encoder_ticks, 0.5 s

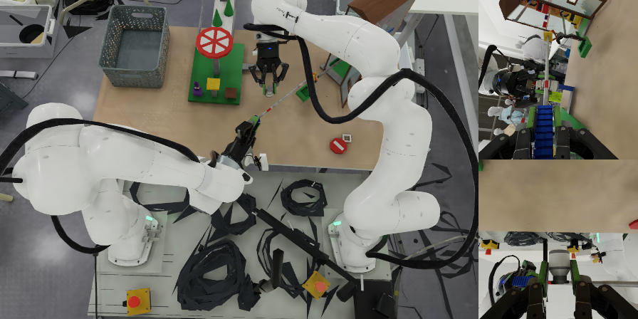R joints 3 45 43 -69 -3 66 40, 426 -74 148, -70 -10 -70, 13 -99 1, 27. L joints -65 -9 -10 -159 127 112 -83, 295 -26 159, 89 -46 -4, -15 -21 -96, 21. Camera -239 24 1178, 37 0 -93, 3 -100 1
2077,2563,2536,1259,2016,2797,2502,27,1309,1946,1929,235,3497,3326,1103,21

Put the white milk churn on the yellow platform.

1996,2416,2495,1009,2228,3045,2640,0,1313,1943,1933,233,3511,3333,1099,0
